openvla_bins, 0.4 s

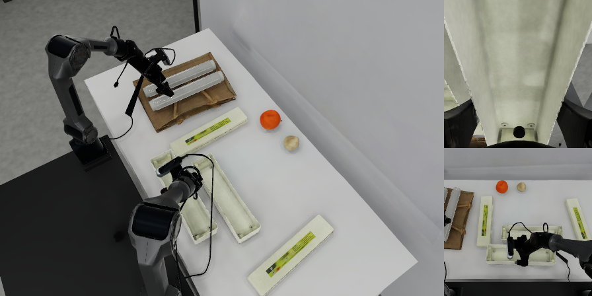R -145 141 1146, -22 18 96, -85 45 -28, 82. L -221 -247 1316, 49 41 77, -41 -67 62, 99. Camera 1157, 0 -51 -86

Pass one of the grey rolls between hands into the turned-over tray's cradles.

128 135 137 128 127 126 104 127 130 134 130 128 128 255
